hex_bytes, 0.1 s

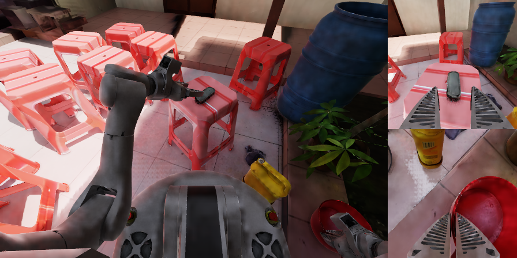R 542 768 75, 12 96 27, 91 -21 35, 9. L 0 403 550, 55 53 65, 76 0 -65, 75. Base. Head 0 50. Camera 881, 0 77 64, 100 0 0

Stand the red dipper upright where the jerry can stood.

88189D84281080C7ACFFF8008008008008008005EF800800800800800
